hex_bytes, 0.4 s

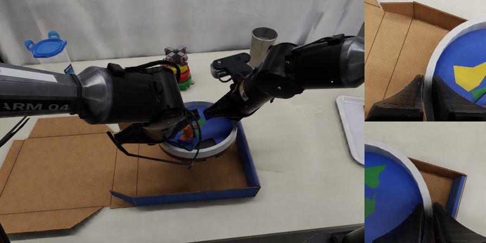R 106 411 360, -16 89 42, 93 -1 37, 9. L -61 409 295, -13 91 40, 93 -2 36, 9. Camera 548, -1 78 63, 100 2 0

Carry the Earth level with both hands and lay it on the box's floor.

6FE7D28B98207D77BBFFF6DB7D58A18257D47BEFFF
